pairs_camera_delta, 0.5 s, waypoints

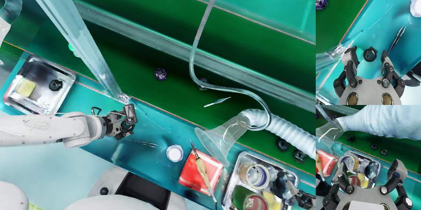R 476 242 698, 0 -64 77, 100 3 2, 121. L -115 75 863, 56 -1 83, 27 95 -16, 66. Camera 907, 0 -22 -98

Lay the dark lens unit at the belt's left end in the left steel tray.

L: position x=-9 y=+3 z=+4 rotation rx=-0.2 ry=+0.1 rz=+0.1 grip=+2
